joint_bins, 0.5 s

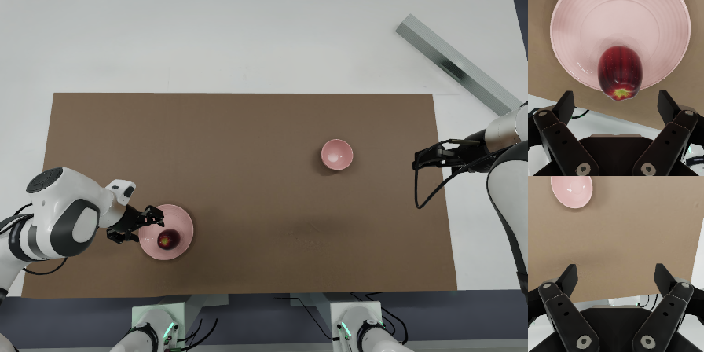R joints -7 2 5 -86 -1 84 7, 547 -414 374, -5 -1 -100, -13 -99 1, 88. L joints 1 -8 -5 -132 -14 103 -26, 386 346 126, -37 -22 -90, 51 -86 0, 88. Camera 444 -6 887, 16 -2 -99, 0 -100 2

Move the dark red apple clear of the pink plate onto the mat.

128 128 128 128 128 128 128 255 128 129 128 123 125 133 125 255
